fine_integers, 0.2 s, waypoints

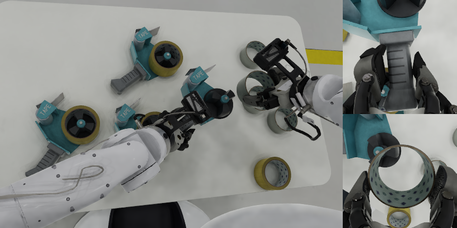R 384 -178 225, 38 29 -88, 61 -80 0, 87. L 322 -24 120, 42 -66 -63, -85 -53 -2, 36. Camera 161 205 848, 24 -25 -94, -6 -97 24
38430,-17821,22455,-27476,-9266,-7025,8723,32158,-2368,11988,21932,-12357,10653,3556

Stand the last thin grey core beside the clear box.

37772,-25483,22076,-27338,-9778,-6850,4672,27344,-6285,10642,21696,-12337,10542,0
